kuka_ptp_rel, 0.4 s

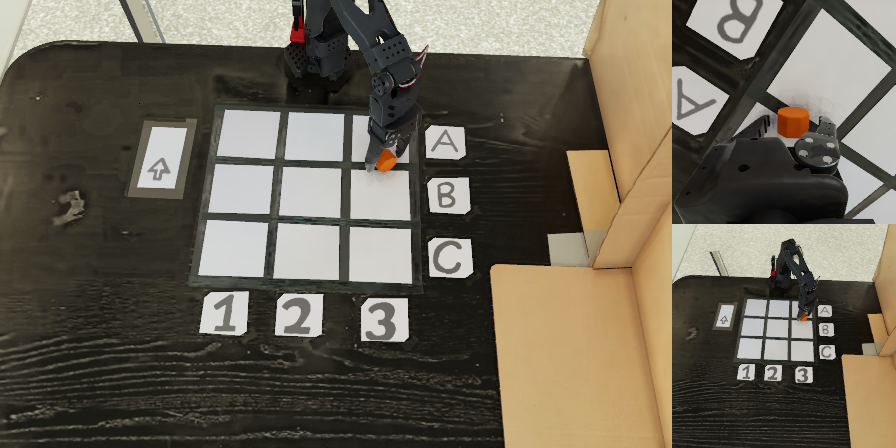R joints -39 12 21 53 -87, 165 128 22, 6 6 -100, 64 -77 -1, 45. Camera 767 82 803, -52 -2 -85, -10 99 3

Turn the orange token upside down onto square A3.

PTP_REL {A1 0.16, A2 -19.44, A3 43.25, A4 -53.89, A5 -0.18}
GRIP(45.7)
